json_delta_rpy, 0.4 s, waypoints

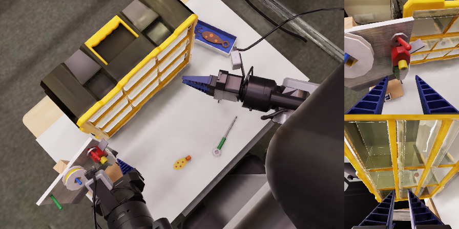R 334 -128 202, 89 46 -9, -8 -3 -100, 27. L 299 179 245, 77 -17 -62, -17 -98 6, 55. Camera 178 82 1016, 14 -14 -98, -71 -71 0

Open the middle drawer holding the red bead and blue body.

{"right": {"position": {"x": 39.2, "y": 62.3, "z": -1.9}, "rotation": {"roll": -0.1, "pitch": -1.6, "yaw": -0.4}, "grip": 0.27}, "left": {"position": {"x": -3.9, "y": 0.0, "z": 2.3}, "rotation": {"roll": -0.1, "pitch": 0.1, "yaw": 0.0}}}
